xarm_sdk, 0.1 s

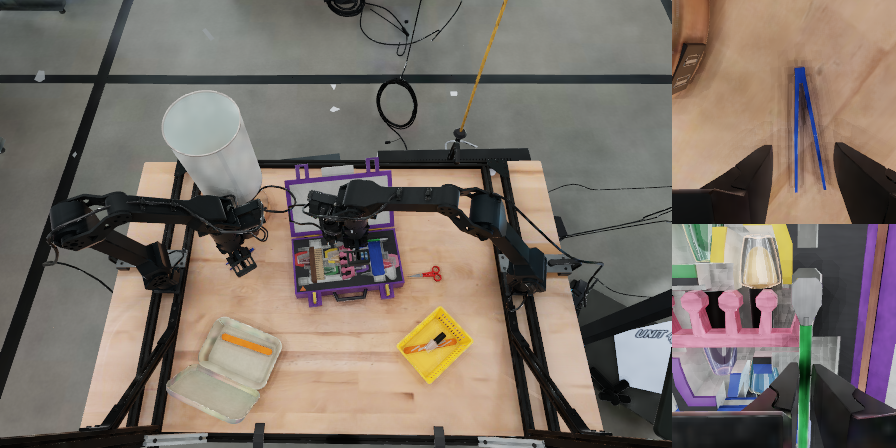R 98 -31 66, 0 0 -100, 99 11 0, 5. L 73 282 35, 0 -1 -100, -84 -55 0, 31. Camera -299 4 1055, 41 1 -91, 1 -100 -1
right.set_servo_cartesian([97.7, -31.3, 66.3, -179.9, 0.0, 96.5])
right.set_gripper_position(57)
left.set_servo_cartesian([73.3, 282.2, 34.8, 179.9, -0.4, -56.6])
left.set_gripper_position(327)

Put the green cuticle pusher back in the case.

right.set_servo_cartesian([99.7, -31.4, 63.2, -180.5, -0.5, 97.0])
right.set_gripper_position(0)
left.set_servo_cartesian([73.1, 282.4, 34.7, 179.9, -0.4, -56.6])
left.set_gripper_position(323)
